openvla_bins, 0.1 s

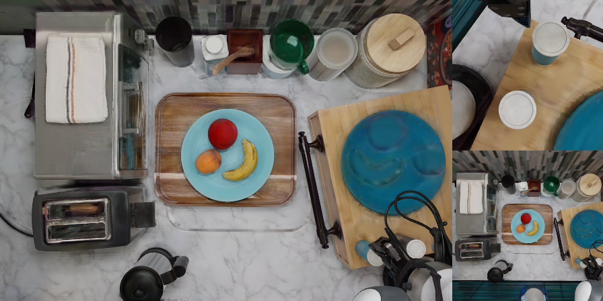R 323 226 800, 0 5 100, -57 -82 4, 65. Camera 1082, 0 -4 -100

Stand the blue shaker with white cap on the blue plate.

130 129 128 128 128 128 190
